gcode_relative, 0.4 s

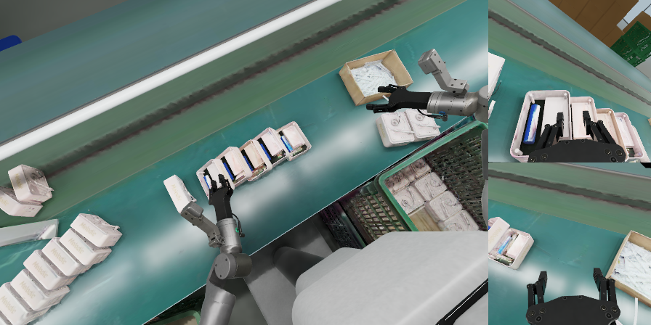R 355 -434 202, 73 31 -61, 37 -93 -3, 72. L 395 115 119, 91 -28 -30, -3 -77 63, 30. Camera 218 123 815, 26 -15 -95, -51 -86 0

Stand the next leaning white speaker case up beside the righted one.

T2 G91 G1 X-1.6 Y-1.4 Z-6.2 A3.4 B-0.2 C0.0 S29.7
